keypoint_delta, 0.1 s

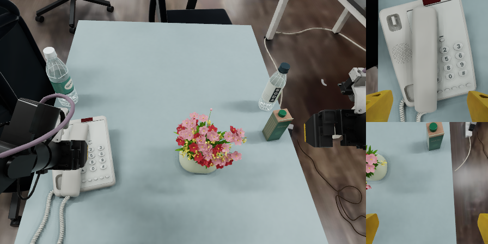R 336 414 291, -1 88 47, 100 0 2, 94. L -243 570 318, -1 83 55, 100 0 1, 68. Camera 737, 6 81 59, 100 -7 0

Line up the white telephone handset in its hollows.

R500500500500500500500500500 L499502503501500498501500498
